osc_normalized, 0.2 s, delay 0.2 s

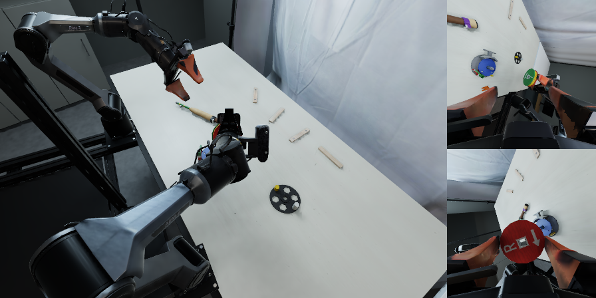R 238 -103 232, 43 66 -61, -33 -51 -79, 82. L 223 75 287, 28 -79 -54, 22 -50 84, 98. Camera 14 -423 688, 33 51 -79, 84 -54 1

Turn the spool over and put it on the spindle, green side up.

[-0.073, 0.069, 0.222, 0.215, 0.038, 0.004, 0.19, -0.060, -0.057, 0.167, -0.200, 0.082, -0.009, -0.99]
